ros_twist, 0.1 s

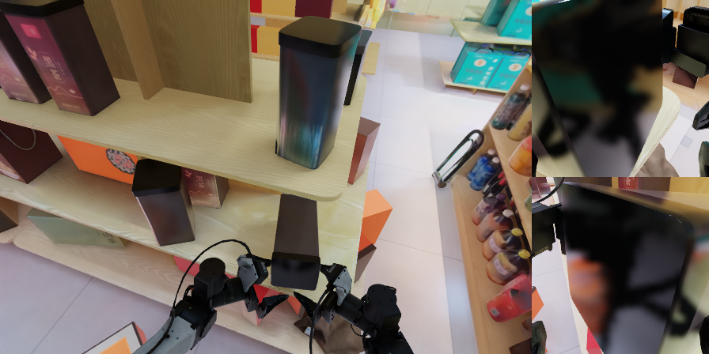R 197 -92 93, 65 74 -17, 75 -66 -1, 98. L 207 -4 86, 32 -93 -20, -94 -34 3, 98. Camera -121 29 794, 70 -1 -71, -1 -100 0

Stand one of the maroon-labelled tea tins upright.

right_twist: {linear: {x: 0.002, y: 0.029, z: 0.122}, angular: {x: 0.11, y: -0.05, z: -0.07}}
right_gripper: {position: 0.098}
left_twist: {linear: {x: 0.004, y: 0.039, z: 0.120}, angular: {x: -0.18, y: -0.06, z: -0.11}}
left_gripper: {position: 0.098}
